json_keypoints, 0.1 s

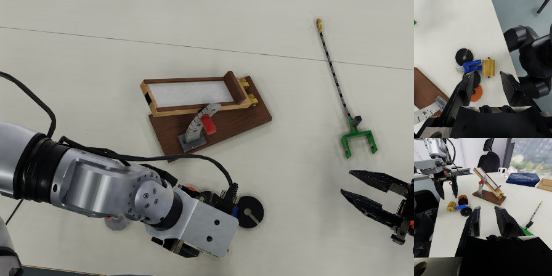R 230 -193 112, 38 91 -17, 92 -39 0, 24. L 152 -8 59, -7 -46 -88, -94 32 -9, 45. Camera 59 -22 681, 35 4 -94, 12 -99 0
{"right": {"points": [183.4, -302.1, 132.3, 209.1, -184.6, 111.7, 250.0, -202.0, 111.6]}, "left": {"points": [160.8, 47.9, 164.8, 121.5, 2.3, 56.0, 182.6, -18.1, 61.8]}}

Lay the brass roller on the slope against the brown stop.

{"right": {"points": [183.2, -302.1, 132.3, 208.6, -184.4, 111.7, 250.2, -202.1, 111.7]}, "left": {"points": [156.3, 43.6, 141.4, 117.2, -2.9, 33.0, 178.1, -22.9, 38.7]}}
